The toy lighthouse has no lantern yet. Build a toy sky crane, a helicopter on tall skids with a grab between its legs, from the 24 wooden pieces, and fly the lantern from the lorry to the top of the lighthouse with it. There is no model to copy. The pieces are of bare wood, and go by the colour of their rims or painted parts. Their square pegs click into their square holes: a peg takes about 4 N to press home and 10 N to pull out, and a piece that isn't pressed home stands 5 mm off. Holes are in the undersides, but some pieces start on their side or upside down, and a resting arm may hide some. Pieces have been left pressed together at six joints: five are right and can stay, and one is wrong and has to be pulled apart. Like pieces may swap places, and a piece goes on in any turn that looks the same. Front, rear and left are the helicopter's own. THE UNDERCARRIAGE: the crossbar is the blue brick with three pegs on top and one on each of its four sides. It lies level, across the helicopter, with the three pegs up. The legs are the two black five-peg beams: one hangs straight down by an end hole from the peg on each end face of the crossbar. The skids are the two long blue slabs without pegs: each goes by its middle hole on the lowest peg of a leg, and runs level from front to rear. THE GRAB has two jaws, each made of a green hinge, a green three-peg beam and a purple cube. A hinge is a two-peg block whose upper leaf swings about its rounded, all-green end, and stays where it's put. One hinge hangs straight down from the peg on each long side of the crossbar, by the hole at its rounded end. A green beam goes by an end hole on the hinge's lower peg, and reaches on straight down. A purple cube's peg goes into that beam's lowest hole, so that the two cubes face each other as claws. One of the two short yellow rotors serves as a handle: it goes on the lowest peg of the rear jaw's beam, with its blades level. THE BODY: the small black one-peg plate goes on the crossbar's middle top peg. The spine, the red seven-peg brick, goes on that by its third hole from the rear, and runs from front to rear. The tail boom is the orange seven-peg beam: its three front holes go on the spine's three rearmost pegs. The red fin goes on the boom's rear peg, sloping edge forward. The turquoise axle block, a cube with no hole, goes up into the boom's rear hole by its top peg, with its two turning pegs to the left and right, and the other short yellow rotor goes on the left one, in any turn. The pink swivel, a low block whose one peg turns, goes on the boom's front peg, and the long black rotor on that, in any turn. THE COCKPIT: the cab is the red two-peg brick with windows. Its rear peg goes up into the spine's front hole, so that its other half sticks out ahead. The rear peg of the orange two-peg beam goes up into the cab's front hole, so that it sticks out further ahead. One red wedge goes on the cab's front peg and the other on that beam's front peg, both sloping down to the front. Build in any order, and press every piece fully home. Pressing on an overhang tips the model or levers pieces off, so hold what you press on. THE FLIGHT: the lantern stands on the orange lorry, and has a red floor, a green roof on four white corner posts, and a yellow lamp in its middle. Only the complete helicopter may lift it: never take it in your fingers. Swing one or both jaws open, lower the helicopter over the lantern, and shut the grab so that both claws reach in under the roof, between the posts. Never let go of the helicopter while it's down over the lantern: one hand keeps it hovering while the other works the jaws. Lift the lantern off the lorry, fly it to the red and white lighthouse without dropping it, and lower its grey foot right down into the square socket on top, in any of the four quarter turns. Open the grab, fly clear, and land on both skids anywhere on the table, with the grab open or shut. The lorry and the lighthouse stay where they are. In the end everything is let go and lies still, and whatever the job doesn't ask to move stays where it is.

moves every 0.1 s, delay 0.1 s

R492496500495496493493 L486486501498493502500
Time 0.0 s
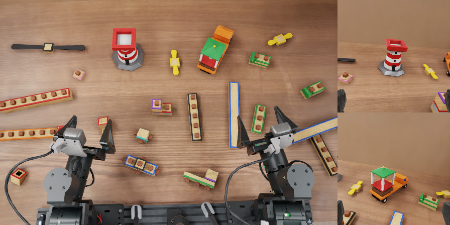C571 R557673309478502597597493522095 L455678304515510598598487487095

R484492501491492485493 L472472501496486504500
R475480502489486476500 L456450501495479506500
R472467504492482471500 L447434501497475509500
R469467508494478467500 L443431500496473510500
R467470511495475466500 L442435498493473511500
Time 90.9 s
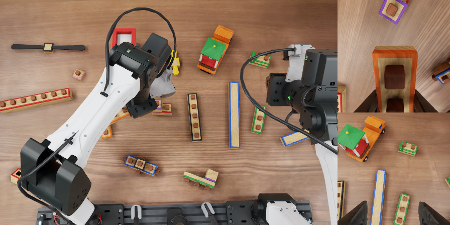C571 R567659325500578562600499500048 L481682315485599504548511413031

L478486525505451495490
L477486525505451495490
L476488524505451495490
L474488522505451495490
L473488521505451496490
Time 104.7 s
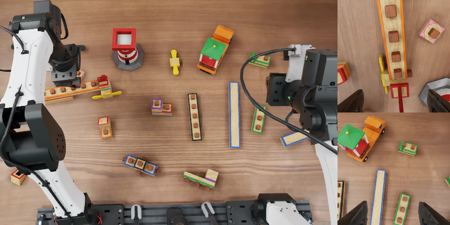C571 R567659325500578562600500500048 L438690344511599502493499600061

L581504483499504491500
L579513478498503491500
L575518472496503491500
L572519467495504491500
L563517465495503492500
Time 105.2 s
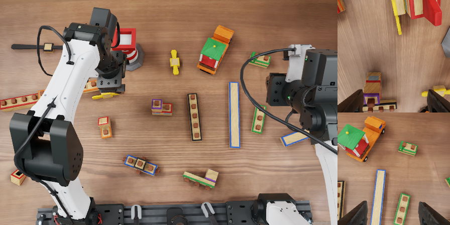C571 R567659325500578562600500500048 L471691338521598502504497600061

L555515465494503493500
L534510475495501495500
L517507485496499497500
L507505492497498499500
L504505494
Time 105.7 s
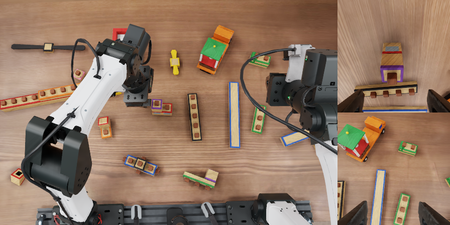C571 R567659325500578562600500500048 L487694330528596497508500600061

L504505494
L504505495
L503504496
L502503497
L502502497
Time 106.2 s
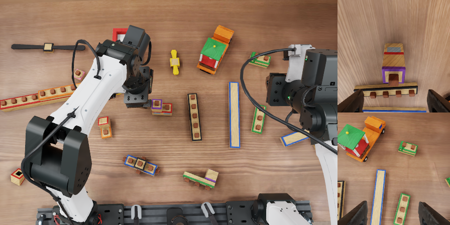C571 R567659325500578562600500500048 L487695329528596497506502600061

L502501498
hold
hold
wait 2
L504510501501501499500
L508520501
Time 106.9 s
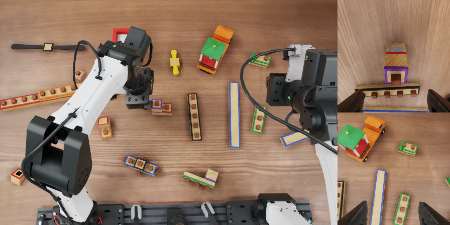C571 R567659325500578562600500500048 L488696329528596497506501600061

L508525498
L507527496497501501500
L505527497496500501500
L504528497496500501500
L502528496495500502500
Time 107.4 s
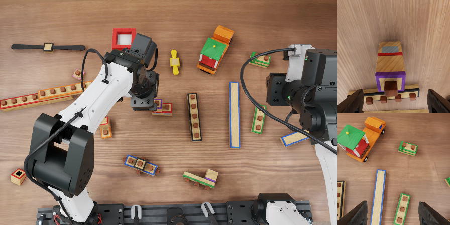C571 R567659325500578562600500500048 L492701330530595500508497600061

L501526496495500502500
L501521497496500502500
L500518497496499502500
L499515497496499502500
L498514497496500502500
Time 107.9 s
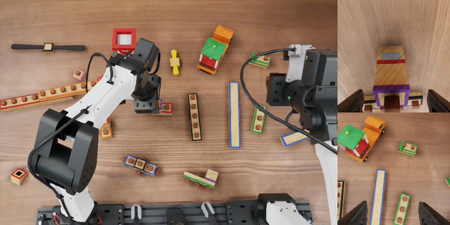C571 R567659325500578562600500500048 L493706330530595500508498600061

L498514497496500502500
L498514497496500502500
L498511498497500502500
L499506499
L499502500499500500460
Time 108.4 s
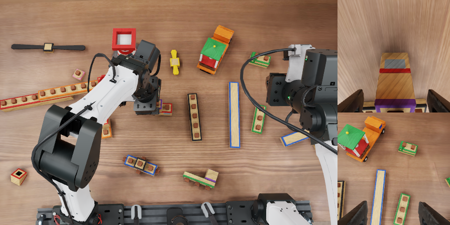C571 R567659325500578562600500500048 L492709329529596497508501600061

L499501500500500500460
L500501500500500500461
L499501500500500500470
L499501500500500500470
L499501500500500500470
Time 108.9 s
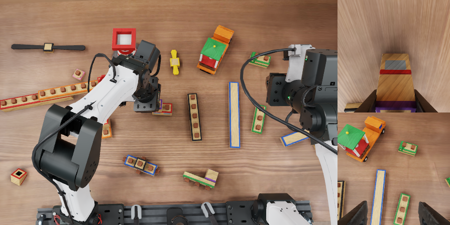C571 R567659325500578562600500500048 L492709329529596496508501600031

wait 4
R487499509502505506513 L500491500
R474499518503511513512 L500481501501500500490
R460500525504518521506 L500468508507499498490
R455502528503524526500 L500456515513498495490
R450501525504528531500 L501439526524498491490
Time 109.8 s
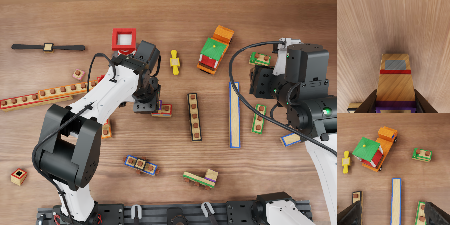C571 R556658330494575566599513495060 L492708328528596496508502600031

R447499523503531534500 L502429532533497489490
R445499517502531536500 L497427531537496488490
R444500514501531538500 L492432524536495489490
R443496510501530539500 L487439518535494489490
R442496505500529539500 L485443515535493489490
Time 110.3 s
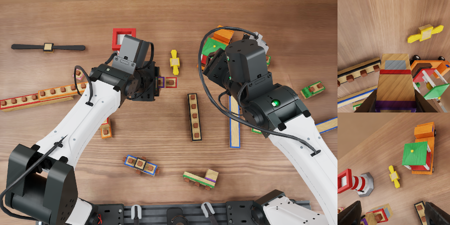C571 R530657337482567572580553471060 L494684339544581538503457590031

R443497501499527539500 L483448508534493489490
R444494498499525539500 L482451503533493490490
R451494495498523537500 L480456497529493491490
R457495494497521533500 L480459494527493492490
R475496498497516523500 L484470496517494495490
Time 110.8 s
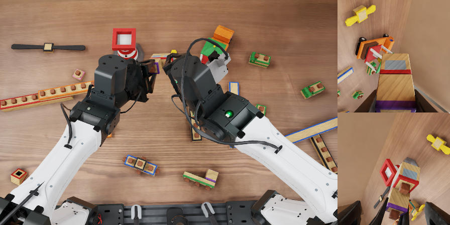C571 R504656334469557576538581455060 L490667340552546572488421560031

R490495503499512513500 L488480498508496498490
R499492506501508507500 L491485502504496499490
R499492506502505503500 L492484502505497499490
R498492505502504502500 L492484502505497499490
R498492505502503501500 L492484502505497499490
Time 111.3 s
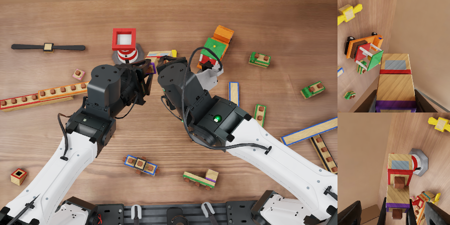C571 R501657333469555577522583449060 L489665339551540576485417554031

R498495504 L494485502504497499490
R499498502 L497489501503498499490
L498494501
L499496501
L500497501
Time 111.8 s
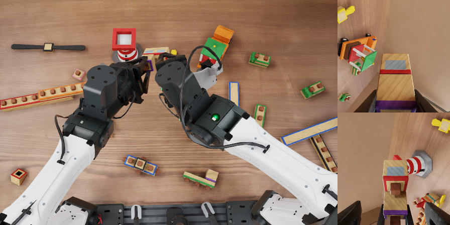C571 R501655334471554579520584450060 L487661339549537579483415550031

L500498501
L501498500
L501498500
L501498500
L501498500
L501498500
L501498500
L501498500
L501498500
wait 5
R499507509
R498513518500498500500
R497517522
R499519521498498498500
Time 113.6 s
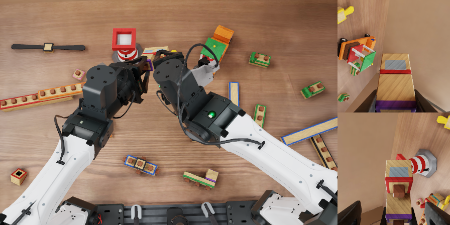C571 R499656338469552579519585451061 L487661339549537579483415550031

R497517517498498498500
R497513516
R498508514
R500506513
R501503509
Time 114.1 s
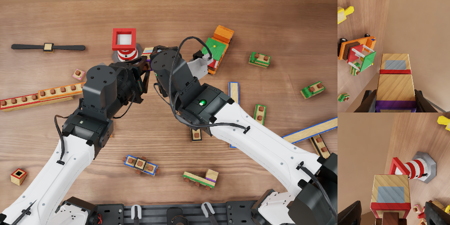C571 R497663344469554578521584450061 L487661339549536579483415550031

R501502507
R502500505
R503500505
R503500504
R503500504
R503500504
R503500504
R503501503500501500460
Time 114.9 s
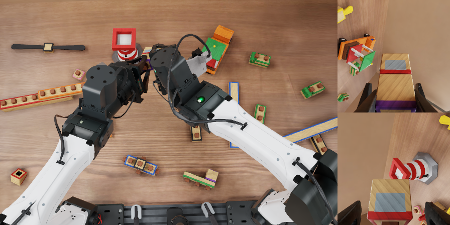C571 R496663346469554578521584450061 L487661339549536579483415550031

R501500501500500500460
R501500501500500500460
R501501500500500500469
R501501500500500500470
R501501500500500500470
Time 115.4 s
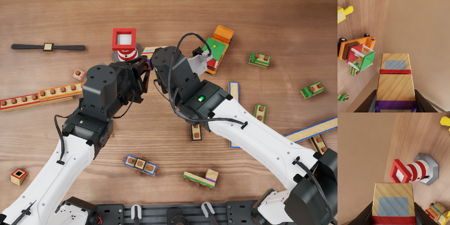C571 R497663346469554578521584450031 L487661339549536579483415550031

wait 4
R501502499
R501502499
R501502499
R501502499
R501502499
R501502499
R501502499
R501502499
R501502499
R501502499
R501502499
R501502499
R501502499
R501502499
R501502499
R501502499
R501502499
R501502499
hold
hold
R508504504500503498490 L502495499501501499490
R515508509500506496490 L504490498502502498490
R524512513500510493490 L506485496503504498490
R533516517500514491490 L507481494505505497490
R541519521501517489490 L508477493506506496490
R548522524501520487490 L510473492506507495490
R548523524501520486490 L509473492506507495490
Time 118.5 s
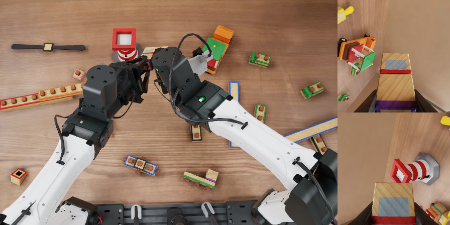C571 R497663346469554578521584451031 L487661339549537579483415550031

R549523524500520486490 L509472492507506495490
R548523524500520487490 L509472492507506496490
R528515514500512491490 L504480496505503498490
R504499505502504497490 L503497499
R498496503 L503505499
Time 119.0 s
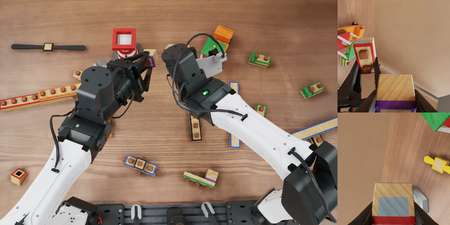C571 R511670352490557582521582446031 L489652337554528579481412544031

R497496503 L502505499
R495497502 L502505500
R495496502 L501505500
R495495502 L501504500
R496493502 L501504500
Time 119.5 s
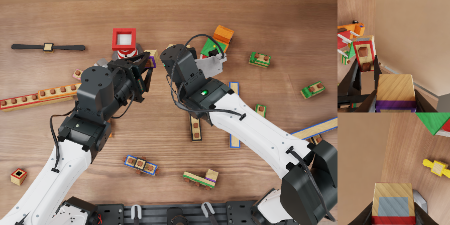C571 R511671352492557582521581446031 L489652337555528579481413545031

R496493502 L500504501
R497493502 L500504501
R498495502 L500502500
R499498501
hold
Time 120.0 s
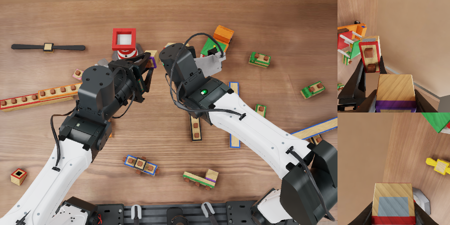C571 R510670353491556583521582447031 L489653337555529578482413546031

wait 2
L495501498504501508490
L490502495507502517490
R494508496493494496490 L486502490511505526490
R488517493486487492490 L483497487516507532490
R482526485479480489490 L480495486519508536490
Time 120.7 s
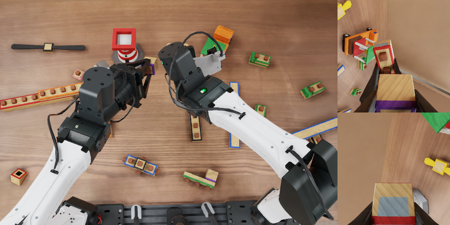C571 R510671352491559580524579444031 L489657334554538575500411545031

R478531480474475488490 L476497486519509540490
R479531472471471490490 L475501486518509542490
R478529468469470492490 L474501487519511542490
R480530460467469495490 L474500486519512542490
R481531457465470498490 L474502485517513542490
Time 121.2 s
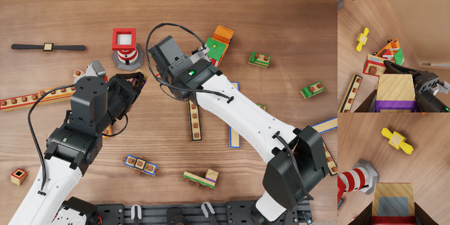C571 R503684342486587547557546432031 L483659326545549575549416525031

R484539451463471502490 L474505483515514543490
R485545449462473505490 L474507483514515543490
R487547443460475508490 L474507483514517542490
R488544440458477510490 L474507482513518542490
R489536445461482512490 L475509481511518542490
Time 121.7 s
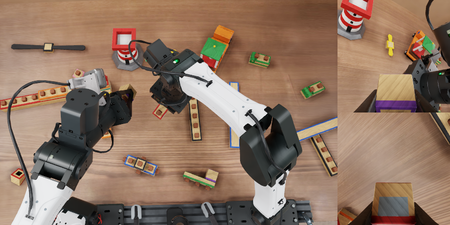C571 R499703321484598492581509442031 L477661316535558573587450499031

R489530452465487514490 L476511481509518541490
R490525467475492513490 L477510483508517537490
R494523477482496511490 L479509485507516533490
R498516484488499507490 L484506491506511523490
R502513487491501504490 L488505497504505514490
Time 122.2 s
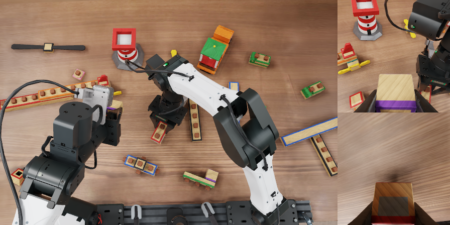C571 R496715308479588457589499455031 L471665307525565572596493473031

R504511488493502502490 L491506500502501508490
R506510489493502501490 L492507500500499505490
R507511488493502500490 L493507500499498503490
R507511488493502500490 L493507500499497502490
R507510489493502499490 L495507500499497501490
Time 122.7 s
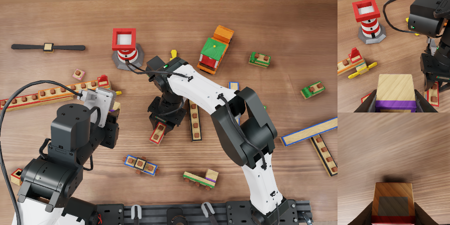C571 R495717308477587457590502456031 L470665307523565573595502469031

R507508488493502499490 L496507499
R507507489493502500490 L498505499
R507507489493502500490 L499502500
R507507489493502500490
R506506491494502499490
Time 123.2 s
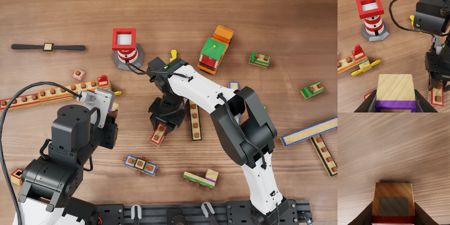C571 R495718307476586455589501455031 L468666307520566573595503470031

R504505493496501498490
R503505494498500498490
R503506494
R504505494498500498490
R504505495498500498490
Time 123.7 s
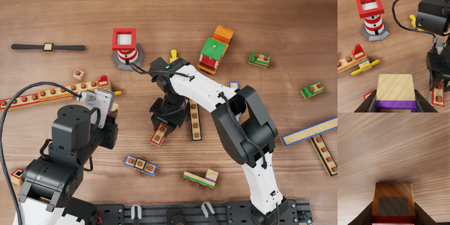C571 R495718307474585454589502454031 L468667307520566572596503470031

R504505495498500498490
R504506495498500498490
R504506495498500498519
R504506495498500498519
R504505495498500497516
hold
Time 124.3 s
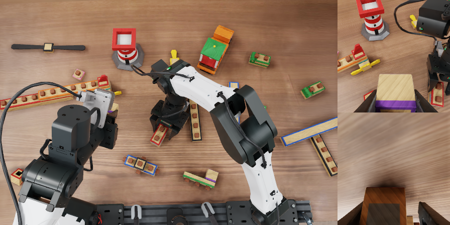C571 R497720305475584451589499454048 L468667307520566572596503471031

R499496503
R499496503
R499484510503500502500 L506502504494497495490
R499473517504500503500 L512505508488493489490
R501462524505499504500 L518506514482487483490
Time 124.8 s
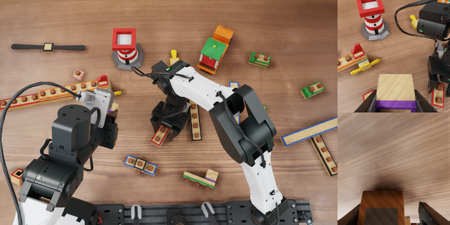C571 R497720304477583450589496454049 L469668307520567571596500473031

R504457529507499505500 L523504517478483479490
R511454530512496507500 L526503519477479476490
R515451530518492509500 L529506519476476475490
R521443529528486511500 L531507519476474476490
R525435530536482513500 L531510519474472477490
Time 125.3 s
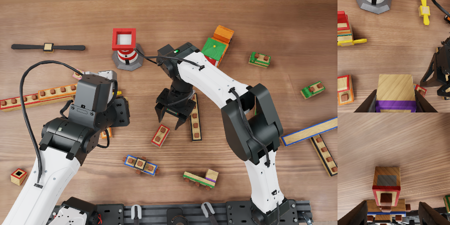C571 R502708312476586454590502457049 L474676316521584551597474503031

R532434526542479512500 L531514518474471480490
R538441520542477508500 L532516517474470481490
R543447514542477502500 L532519516474468484490
R545450511542477499500 L532522515473467486490
R548450507543478495500 L531525514473466488490
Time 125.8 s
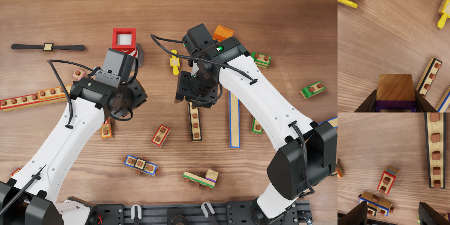C571 R513684320469595495595530489049 L483686324523594526579466551031

R550450505544480492500 L531528513473466490490
R550452501543482488500 L530531510474465492490
R550455497541484485500 L530533508474465494490
R547461495536487483500 L527534505477468496490
R544466494532490483500 L524535504479472498490
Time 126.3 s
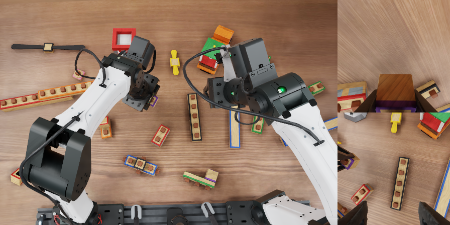C571 R531665320472587541595519525049 L490703330525597503546486588031

R529479497521493487500 L519531502485480499490
R517490499512496491500 L516527501491487499490
R508497501505498495500 L512517500495493498490
R506499501503499497500 L511511500498497498490
R505496501503500498500 L509509497
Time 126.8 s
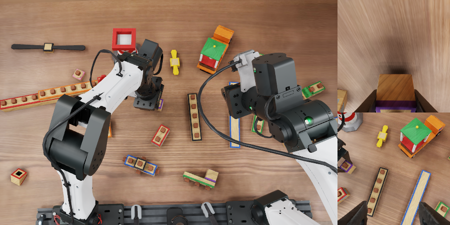C571 R539659319477580556594502535049 L493714332526596494525499597031

R504496501503500499500 L507510495497500499490
R503496500 L506512493496501500490
R502497500 L506512493496501500490
R501498499 L506511493497502500490
R501499500 L506509493497502500490
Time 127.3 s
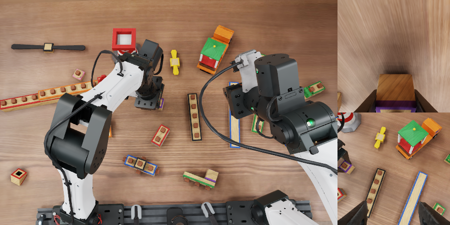C571 R540658319478578558593499536049 L494716333526596495523499597031

L506508493497502500490
L506507493497502500490
L506507493497502500490
L505506494497501499490
L503504496
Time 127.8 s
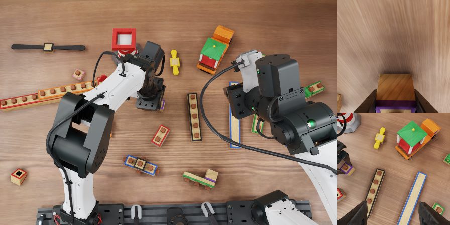C571 R540658319479578558594499535049 L494717332526596494524500597031

L502504496
L502503497
L501503497
L501503498
L500503498
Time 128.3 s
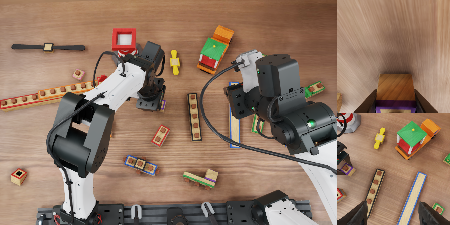C571 R540658319479578558594499535049 L495717332527596493524500597031

L500503498499500501520
L500503498499500501520
L500503498499500501516
L499496502
L498492505
L499492505
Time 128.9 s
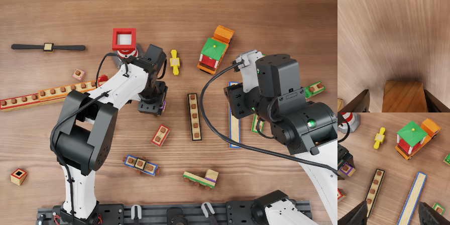C571 R540658319479578558594499535049 L496720330526596490525504597049

L496481508504499499500
L492470510504499499500
L490458511505499499500
L489449517507499498500
L482445520508498498512
L475446520508496499512
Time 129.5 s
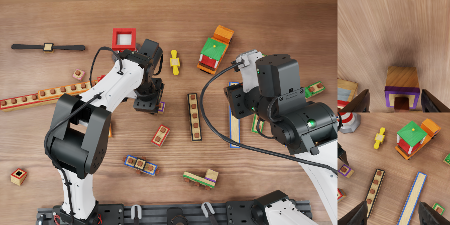C571 R540658319479578558594499535049 L492712329525596487523507597052

L458452520508492502506
L446457520508488504500
L434468517507484506500
L427477514507482507500
L423487506505481508500
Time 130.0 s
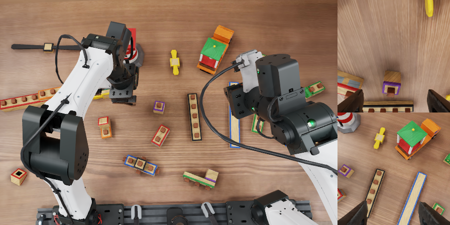C571 R540658319479578558594499535049 L473698334525597494505505600061

L421495496502481510500
L422500487500480510500
L423501483500480510500
L424500477500479510500
L425499474500479511500
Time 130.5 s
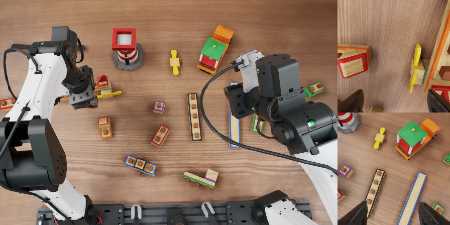C571 R540658319479578558594499535049 L442699330517599499475506597061

L428500467499478511500
L430501463499478511500
L434501457498477511500
L437501452497477511500
L443501446495476511500
